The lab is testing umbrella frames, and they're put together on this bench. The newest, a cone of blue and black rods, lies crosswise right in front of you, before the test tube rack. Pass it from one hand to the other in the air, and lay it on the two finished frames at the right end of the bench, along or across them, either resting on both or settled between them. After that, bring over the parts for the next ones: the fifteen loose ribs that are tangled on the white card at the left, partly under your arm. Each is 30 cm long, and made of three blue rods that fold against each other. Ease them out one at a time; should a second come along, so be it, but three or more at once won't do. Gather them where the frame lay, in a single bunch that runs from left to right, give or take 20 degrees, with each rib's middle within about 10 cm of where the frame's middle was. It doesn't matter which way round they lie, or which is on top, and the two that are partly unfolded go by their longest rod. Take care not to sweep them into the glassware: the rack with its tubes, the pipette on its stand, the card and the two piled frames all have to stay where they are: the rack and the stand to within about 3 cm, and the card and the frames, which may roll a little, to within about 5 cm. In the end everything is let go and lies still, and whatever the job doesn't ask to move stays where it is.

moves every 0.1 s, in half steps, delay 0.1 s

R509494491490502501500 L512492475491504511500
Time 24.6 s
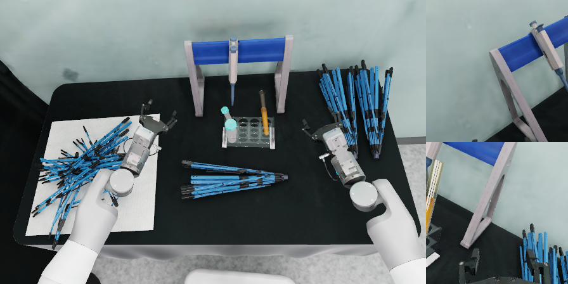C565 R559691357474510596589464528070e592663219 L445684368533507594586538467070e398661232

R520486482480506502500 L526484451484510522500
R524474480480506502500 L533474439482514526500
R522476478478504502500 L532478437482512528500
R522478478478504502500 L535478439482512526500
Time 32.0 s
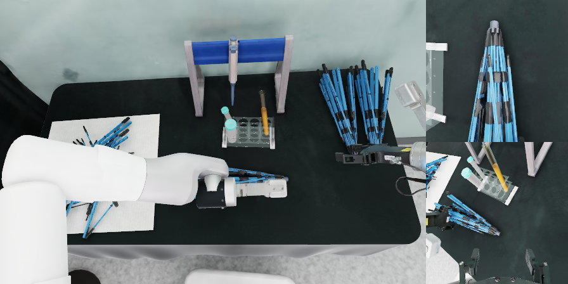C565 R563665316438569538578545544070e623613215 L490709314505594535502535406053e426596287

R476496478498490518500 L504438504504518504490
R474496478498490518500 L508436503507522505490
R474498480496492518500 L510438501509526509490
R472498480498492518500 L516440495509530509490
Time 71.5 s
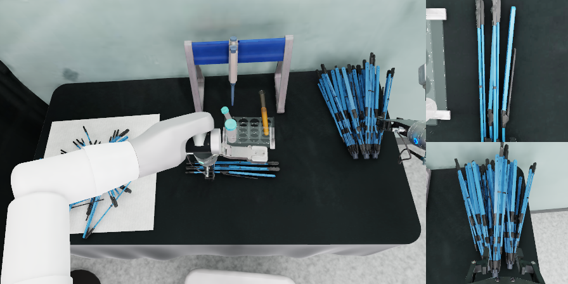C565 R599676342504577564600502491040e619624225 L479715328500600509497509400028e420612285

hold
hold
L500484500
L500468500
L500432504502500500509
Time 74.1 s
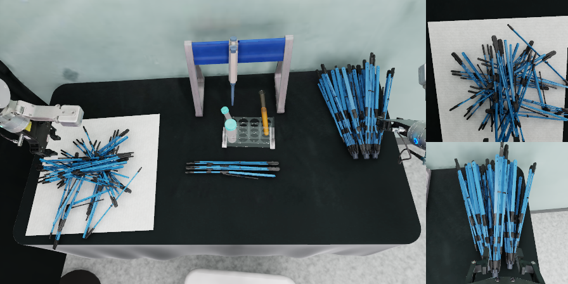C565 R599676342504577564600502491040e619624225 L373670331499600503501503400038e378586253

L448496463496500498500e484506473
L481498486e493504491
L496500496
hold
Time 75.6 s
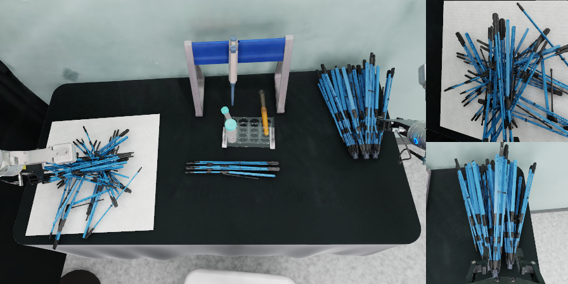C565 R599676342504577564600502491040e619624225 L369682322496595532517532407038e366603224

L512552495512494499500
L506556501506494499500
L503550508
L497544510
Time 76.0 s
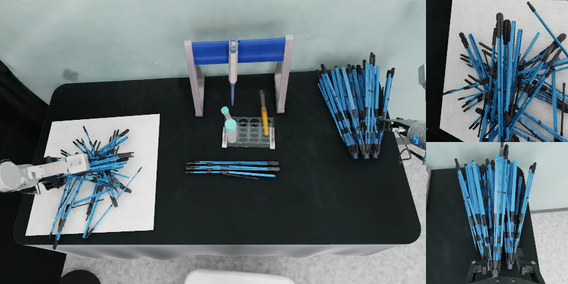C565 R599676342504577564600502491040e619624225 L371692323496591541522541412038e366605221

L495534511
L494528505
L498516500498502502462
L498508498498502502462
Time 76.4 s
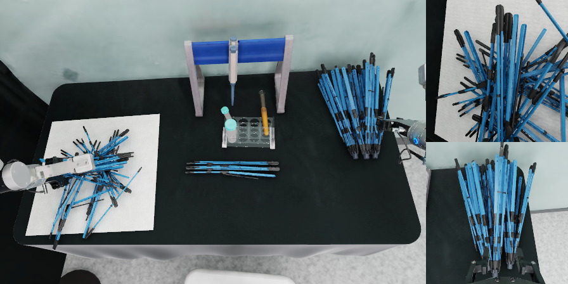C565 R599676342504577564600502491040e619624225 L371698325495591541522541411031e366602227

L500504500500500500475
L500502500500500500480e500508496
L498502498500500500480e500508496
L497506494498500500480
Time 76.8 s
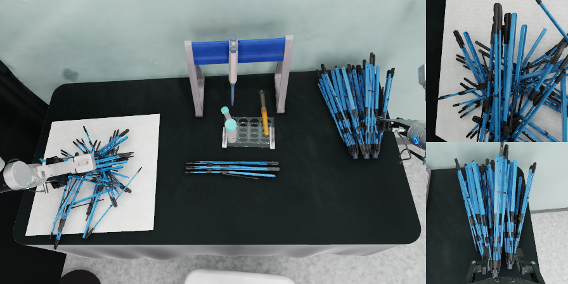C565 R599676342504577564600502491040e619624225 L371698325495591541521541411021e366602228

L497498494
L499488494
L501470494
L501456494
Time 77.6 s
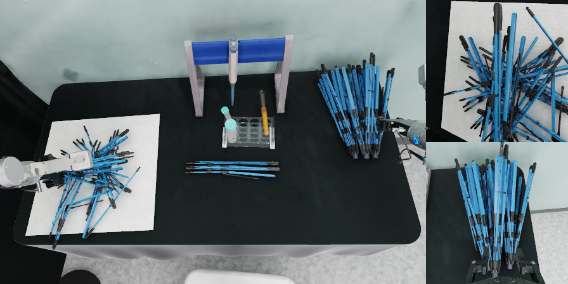C565 R599676342504577564600502491040e619624225 L375687323493592539521540411021e366605222

L548458502
L516482505
L496496500
L496496500
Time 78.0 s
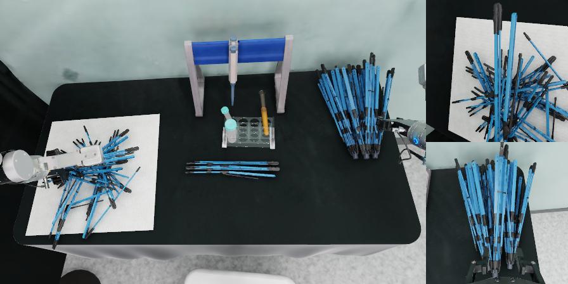C565 R599676342504577564600502491040e619624225 L382680323491592539520540411021e366604222

L496496500
L496496500
hold
hold
hold
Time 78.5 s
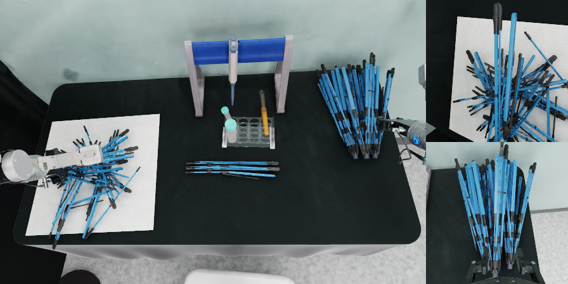C565 R599676342504577564600502491040e619624225 L382680323491592539520540411021e366604222

hold
L530506501498504500490
L560510501496506500490
L570510502494508501490
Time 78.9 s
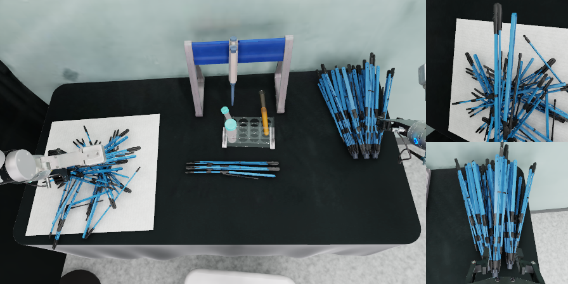C565 R599676342504577564600502491040e619624225 L386680323491592539519540410021e366603224

L570512500494510501490
L572512501494510501490
L570512500492508501490
L568512502494508501490
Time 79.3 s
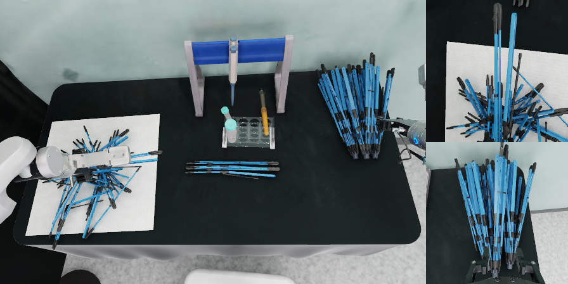C565 R599676342504577564600502491040e619624225 L400683323494594535515535408021e368600233

L570512502494510501490
L568510500494510503490
L570510502494508503490
L574510501494508501490
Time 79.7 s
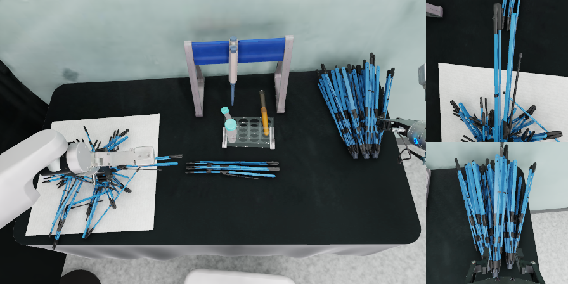C565 R599676342504577564600502491040e619624225 L415685323495595530509531405021e372596245

L570510502494508501490e527500554
L568512502494508503490
L572514501494508501490
L570512502494510501490
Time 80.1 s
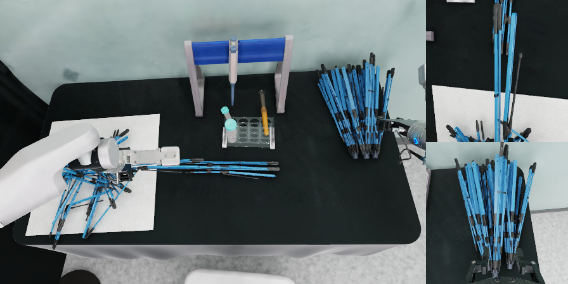C565 R599676342504577564600502491040e619624225 L428687323495596527505527404021e377595254

L568512502494508501490
L570514502496506502490
L569514504496506502490
L570518502496506500490
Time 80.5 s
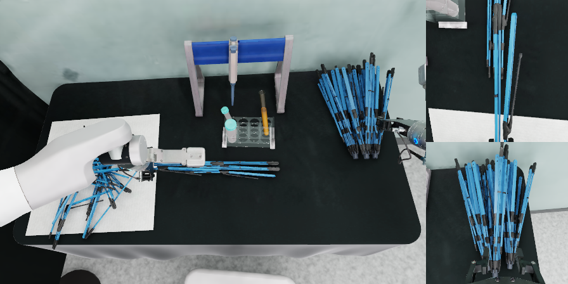C565 R599676342504577564600502491040e619624225 L442689323496597524500524403021e385596265

L570520502
L568520500498504500490
L568522500e554504541
L570524502e558506541
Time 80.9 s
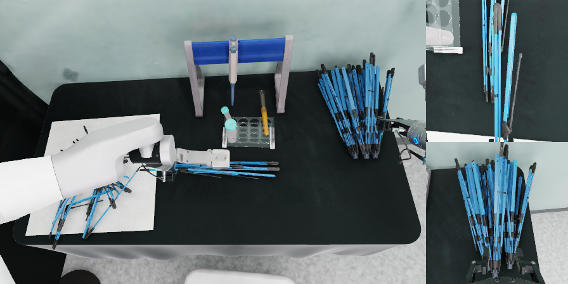C565 R599676342504577564600502491040e619624225 L456693323496597522498522402021e395599273

L562522502498504502490
L564528500
L566532502
L562532498
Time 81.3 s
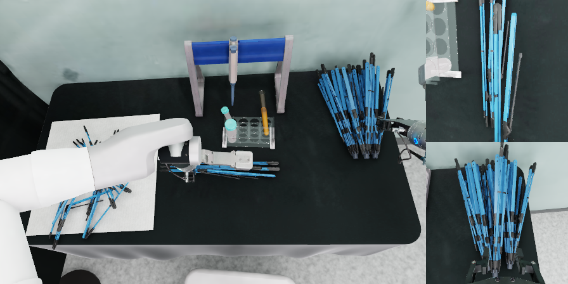C565 R599676342504577564600502491040e619624225 L469698323496598521497521402021e406602280

L556538499
L554546499e558522521
L548546496e554516517
L524538500
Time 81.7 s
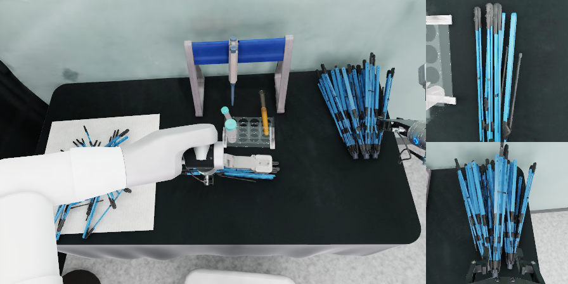C565 R599676342504577564600502491040e619624225 L480706323496598521497521402021e415607284

L508536499
L500528500
L502520500
L502510502500502500514e510492503
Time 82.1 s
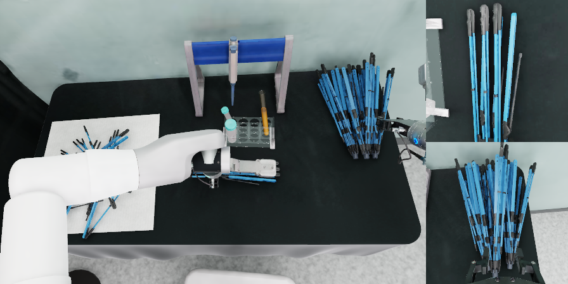C565 R599676342504577564600502491040e619624225 L482712323496598521497521402021e419610285

L502504500500502500510e508488503
L498498504502500500508
L500498502
hold
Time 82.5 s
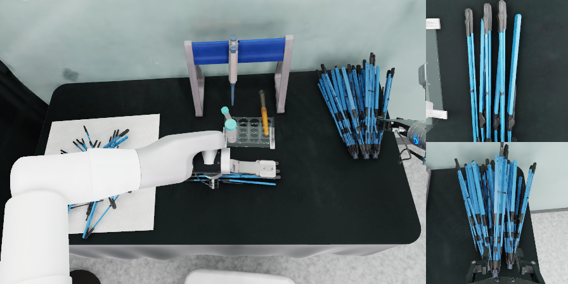C565 R599676342504577564600502491040e619624225 L482713323496598521496521402030e420609286

hold
L502484500
L502468500
L500432504500500500508
L500406504500500500508e494420499
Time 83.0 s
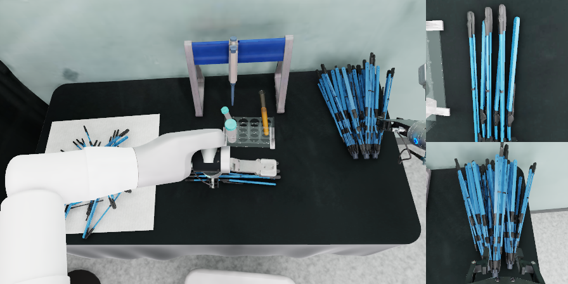C565 R599676342504577564600502491040e619624225 L482709322496598520496520402031e420607286

L501434510504500500505e500440498
L497474512
hold
hold
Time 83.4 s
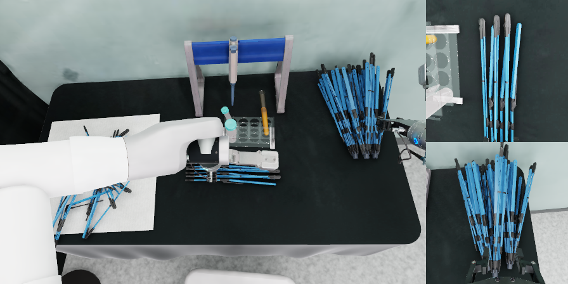C565 R599676342504577564600502491040e619624225 L482699323496598521497521402037e419598285

hold
L495498509e496496498
L475492532502498496500e483490493
L444482565503496494500e463484487
L404470593505492493500e444478477
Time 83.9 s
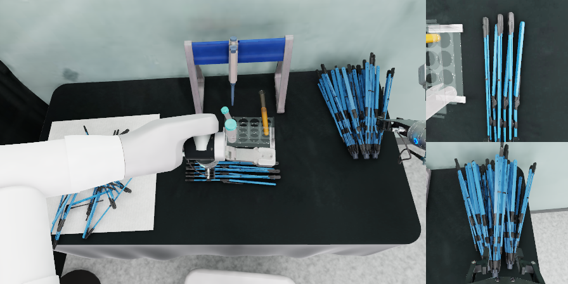C565 R599676342504577564600502491040e619624225 L479698327498598521496521402037e416596284

L371460602506492495500e431474470
L332452600506494499500e422472459
L299446583502496502500e417474449
L268446555497498508500e416476441
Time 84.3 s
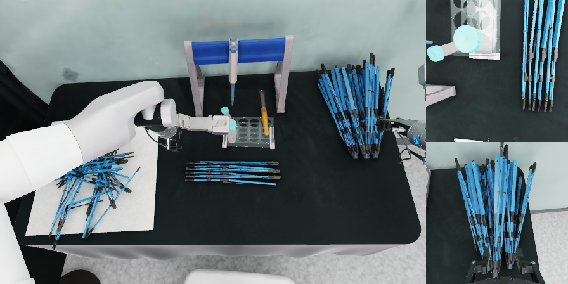C565 R599676342504577564600502491040e619624225 L451690346500597523498523403037e403592278

L249448523493496513500e420482437
L246452485488494517500e426488434
L253458454482494520500e434494434
L279466432480494518500e444500439
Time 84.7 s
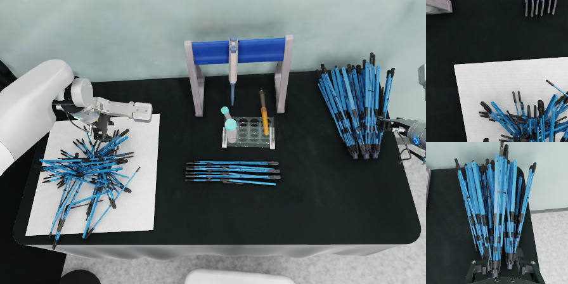C565 R599676342504577564600502491040e619624225 L401680347490598515495515401037e388589266

L314474423481494514500e455502446
L361482432483494510500e468504459
L418490455489494507500e482504476
L468496483e493500489
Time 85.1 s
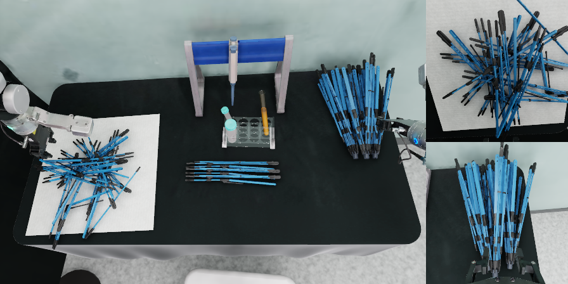C565 R599676342504577564600502491040e619624225 L368676333480598501498500400037e380589256

L494498497
hold
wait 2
L505516488511510491500
L510532475523518484500
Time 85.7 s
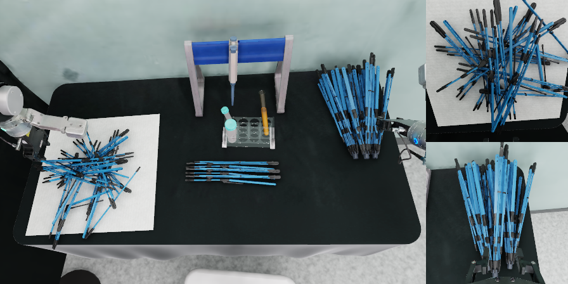C565 R599676342504577564600502491040e619624225 L366676332480598502497501400037e378590253

L511540463524520482500
L517538466524522482500
L517538466524520482500e465556407
L515540465524520482500e476556410
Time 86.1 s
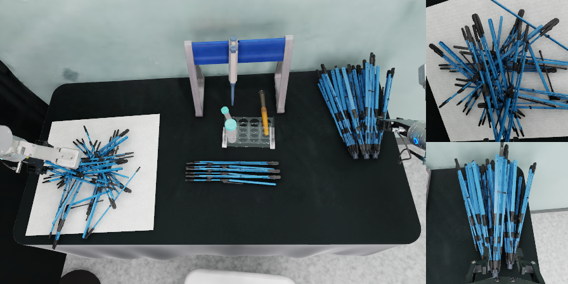C565 R599676342504577564600502491040e619624225 L368683326493597522482521404037e369597236

L515544468520518482500
L511548471517516484500
L511550485513512489500
L507556491507506493500
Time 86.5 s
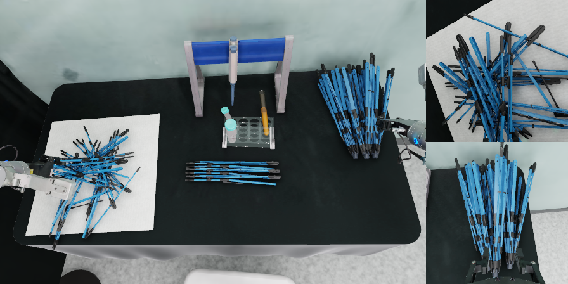C565 R599676342504577564600502491040e619624225 L371691322509592537473538412037e366604223

L504552502
L503546508
L503534510
L501526506
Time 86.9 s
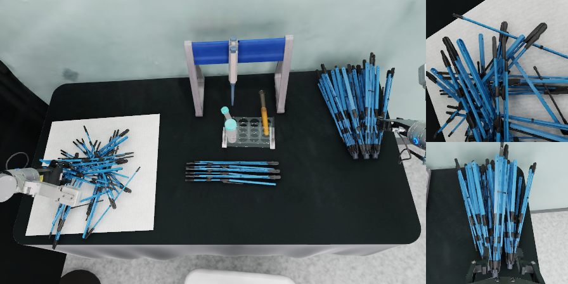C565 R599676342504577564600502491040e619624225 L372700323512591540472541413037e366603227

L500514502498500500463
L500506500498500500463
L500504500500500500476
L500502498500500500481
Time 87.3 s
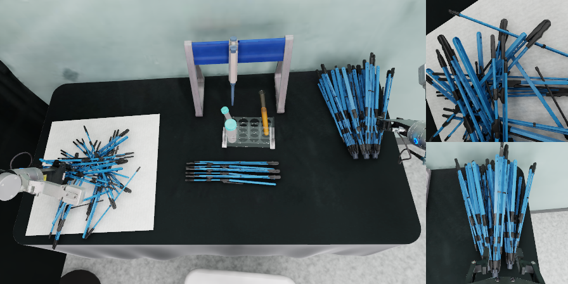C565 R599676342504577564600502491040e619624225 L372703324512591539473541413020e367603230

L500502498500500500481
L500502498500500500481
L500496496
L499488494
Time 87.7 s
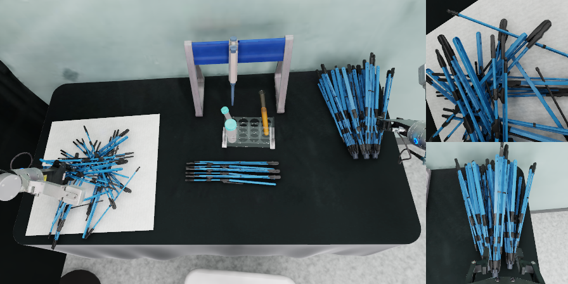C565 R599676342504577564600502491040e619624225 L372703324512591539472541413020e367603229

L500470496
L500456498
L506442501
L512434505
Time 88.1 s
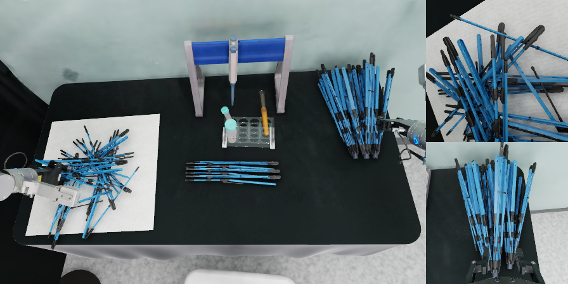C565 R599676342504577564600502491040e619624225 L372697322511592538472539412020e366604225

L529430507
L539430506
L557430505
L569430504
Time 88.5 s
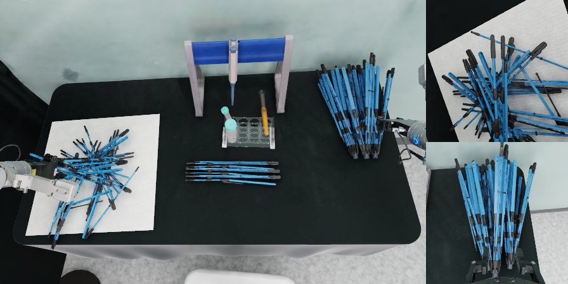C565 R599676342504577564600502491040e619624225 L378684321511592538473539412020e366605220

L589430502
L599430501502502498490
L562456502
L522482504
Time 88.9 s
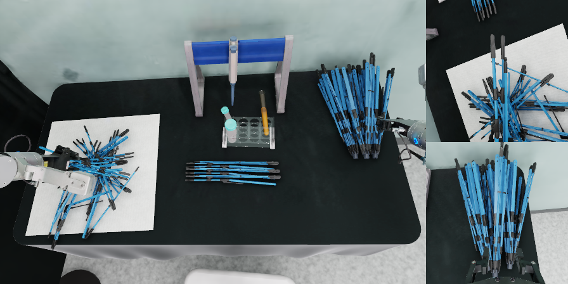C565 R599676342504577564600502491040e619624225 L394672321512592538473540412020e366605219

hold
hold
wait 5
L528508497496496500490
L556516495492494503490
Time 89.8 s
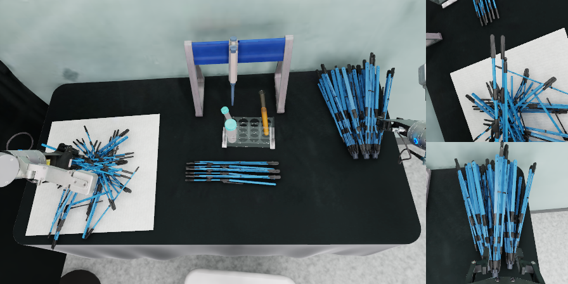C565 R599676342504577564600502491040e619624225 L397671321511592538475540412020e366604222

L570522494490496503490
L570524492490496503490
L570524492490496503490
L568522492490496503490
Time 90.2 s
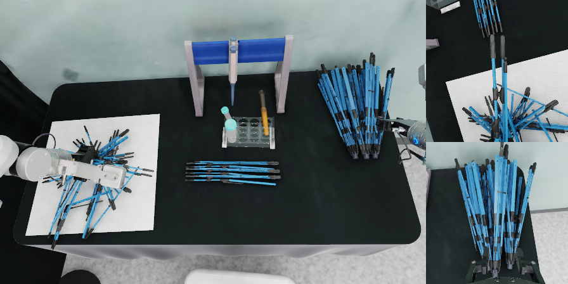C565 R599676342504577564600502491040e619624225 L411675320508594533479534408020e367600231

L568524492490496503490
L572526491490496503490
L567526490490498503490
L566526492492498503490
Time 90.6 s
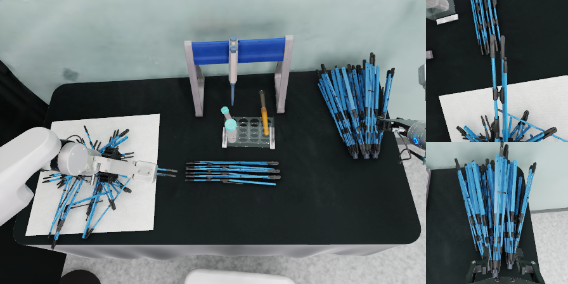C565 R599676342504577564600502491040e619624225 L423678319506596527483528406020e371596241

L568528494492496501490
L566528492492498501490
L564528492494498503490
L566530492494496503490
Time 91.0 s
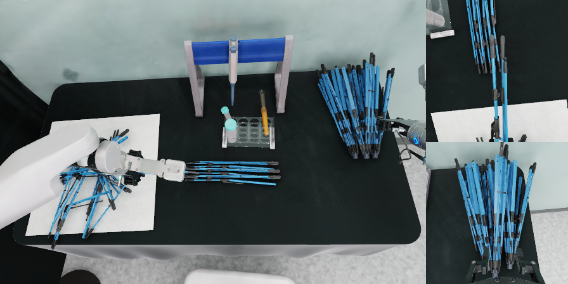C565 R599676342504577564600502491040e619624225 L438684318504597523486523404020e378595255

L564532492494498501490
L564532494494498501490
L566534494494498501490
L564532494494498501490
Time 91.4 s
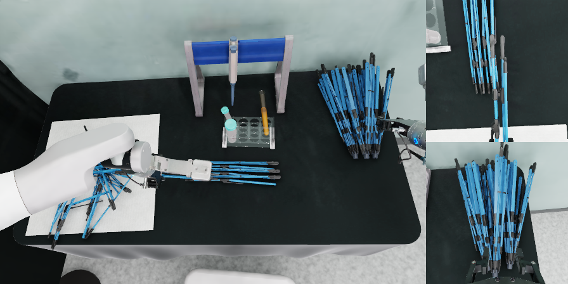C565 R599676342504577564600502491040e619624225 L449689317503598519489519403020e385596264

L564532492494498501490
L566532492494498501490
L566532492494498501490
L566534494494498501490e558518541
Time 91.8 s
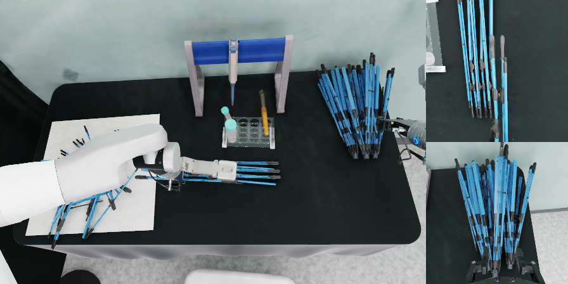C565 R599676342504577564600502491040e619624225 L462695316502599516491516402020e394601273

L568534492494498501490e562518539
L560532495496498502490
L562534492496496500490
L566538492494496501490
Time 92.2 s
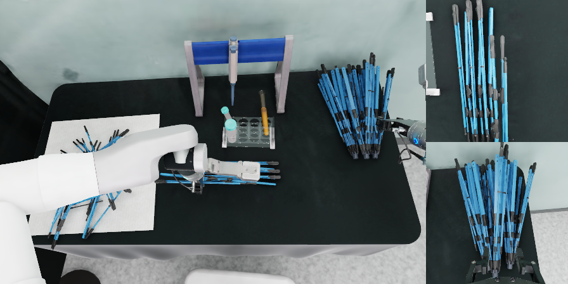C565 R599676342504577564600502491040e619624225 L474701315501599512494512401020e406605280

L561536490494498501490e562522524
L560540493e562520520
L556546495498500500490
L551548491
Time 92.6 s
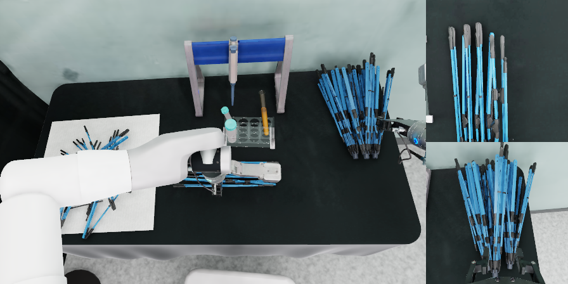C565 R599676342504577564600502491040e619624225 L486708314501600510496510401020e417611285

L530542493
L512538495
L500530498e516500505
L500522498e516490505
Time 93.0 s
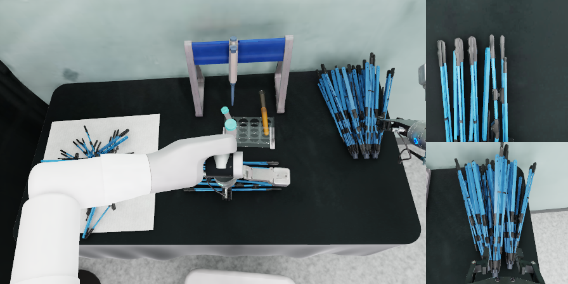C565 R599676342504577564600502491040e619624225 L492716313501600508496509400020e423616286

L498508504502500502514
L500502502500500502510
L502502500500500500507
hold
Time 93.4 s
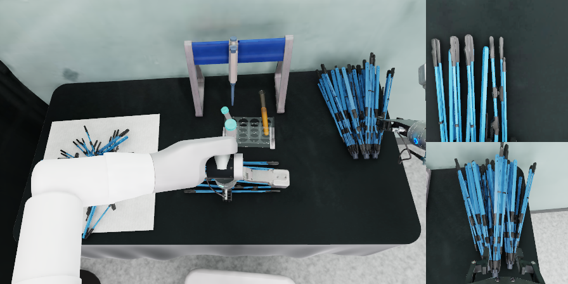C565 R599676342504577564600502491040e619624225 L491718313500600509496509400029e425615286

hold
hold
L500486498
L500470498
L500432504500500500509
